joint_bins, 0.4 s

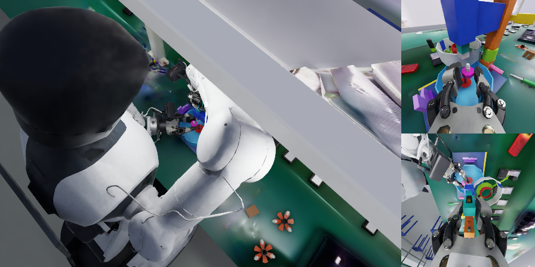R joints 58 -86 -47 -100 35 -28 44, 355 0 277, -1 17 -98, 100 0 -1, 26. L joints 41 -53 23 -101 23 40 47, 331 4 102, 76 -65 -2, -65 -76 1, 27. Camera 54 -318 1131, 24 25 -94, 71 -70 0

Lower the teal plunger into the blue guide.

128 128 128 128 128 128 128 0 127 124 126 135 126 123 127 0
